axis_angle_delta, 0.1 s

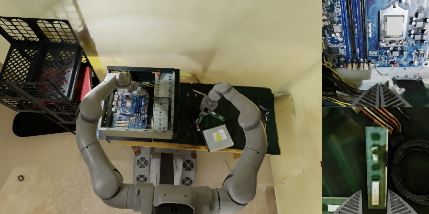R 546 -256 17, 0 0 -100, 47 89 0, 37. L 655 261 86, 31 -1 -95, 1 100 -1, 0. Camera 51 58 1377, 35 0 -94, 4 -100 2

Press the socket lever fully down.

right position: 0.1 0.5 0.0; rotation: 0.81 -0.41 0.41 0.5; gripper: 3.7
left position: -2.5 -0.1 0.7; rotation: 0.34 0.94 0.00 0.3
